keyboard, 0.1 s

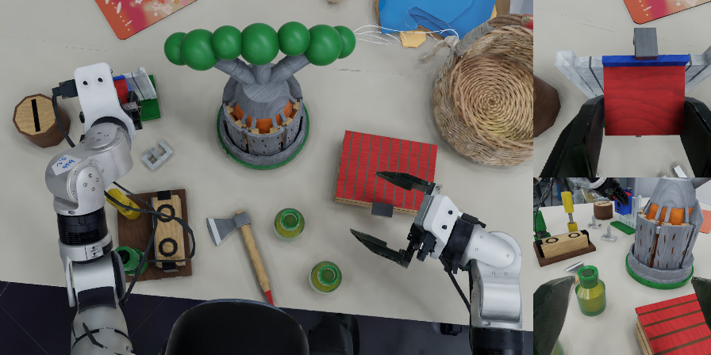R 139 778 154, -89 15 43, 44 2 90, 82. L -226 825 328, -16 68 72, 98 0 21, 44. Camera 917, 0 97 24, 100 0 0

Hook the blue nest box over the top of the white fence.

L> f1 x13
